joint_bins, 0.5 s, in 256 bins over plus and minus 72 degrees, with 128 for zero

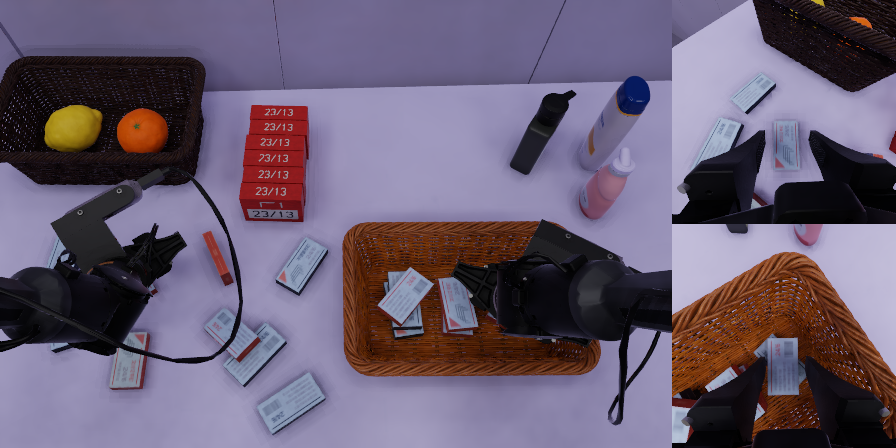R joints 31 101 -33 -58 29 114, 263 -248 39, 34 -24 -91, -54 -84 2, 51. L joints -32 108 -33 -87 -35 25, 314 254 46, 50 34 -80, 58 -82 1, 58. Camera 32 -19 685, 47 -1 -88, -1 -100 0

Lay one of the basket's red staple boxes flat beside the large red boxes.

128 128 128 128 128 128 85 128 128 128 128 128 128 150
